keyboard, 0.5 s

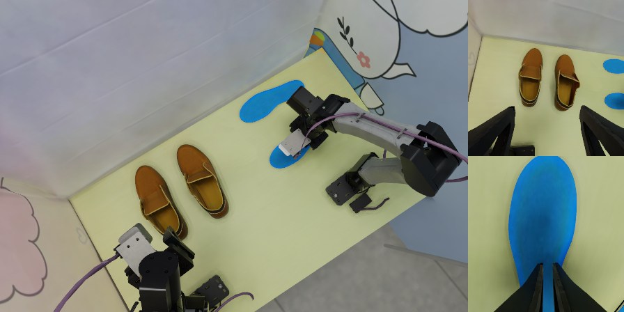R 206 999 212, -15 98 -12, -69 -2 72, 8. L -151 676 -67, -25 79 56, 79 -17 59, 60. Camera 1051, 0 99 16, 100 0 0

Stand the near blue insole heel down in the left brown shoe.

R> d2 r2 x8 L> x1
